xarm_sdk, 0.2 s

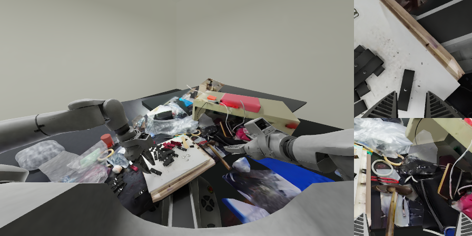R 119 -272 222, 77 0 -64, 30 -88 35, 119. L 65 158 101, -5 -33 -94, -97 22 -3, 38. Base. Camera -241 24 573, 86 0 -51, 0 -100 0
right.set_servo_cartesian([118.7, -272.5, 222.1, 151.1, -42.7, 39.5])
right.set_gripper_position(843)
left.set_servo_cartesian([65.2, 157.7, 101.4, -178.2, -19.3, -103.5])
left.set_gripper_position(270)
base.move(0.0, 0.0, 0.0)

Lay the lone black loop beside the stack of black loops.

right.set_servo_cartesian([118.8, -272.5, 221.9, 151.1, -42.7, 39.4])
left.set_servo_cartesian([63.2, 142.5, 98.9, -179.5, -16.6, -106.0])
